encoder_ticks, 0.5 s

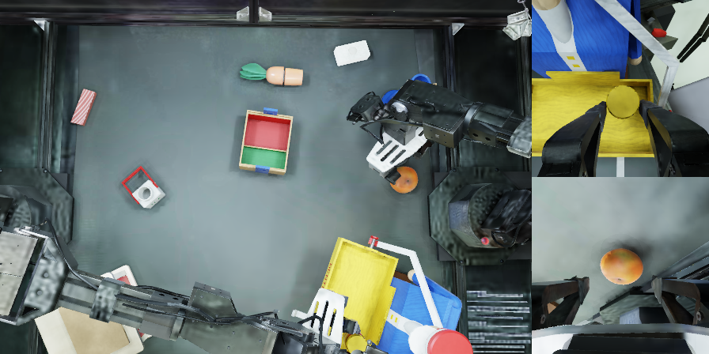R joints -38 0 38 7 78 8, 97 -299 70, -35 -28 -89, 67 -74 -3, 64. L joints -17 31 -26 -1 38 -1, -200 -154 190, -23 -68 -69, -96 30 2, 32. Camera -7 3 835, 11 -4 -99, -1 -100 4
1619,2043,2484,2125,2935,2134,64,1853,2396,1749,2042,2484,2032,32

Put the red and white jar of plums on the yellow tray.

1607,2070,2490,2117,2941,2137,65,1853,2387,1742,2045,2489,2033,21
